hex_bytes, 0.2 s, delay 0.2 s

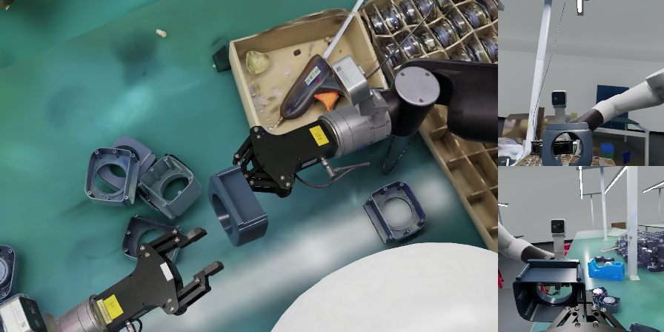R -22 813 232, -88 -18 -43, -46 11 88, 2. L -55 814 143, 83 -29 48, 47 -12 -88, 37. Camera 1074, 0 96 29, 100 0 0

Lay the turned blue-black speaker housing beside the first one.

6DA7C06E57D75287E8FFF76C68E78F9835D1752770
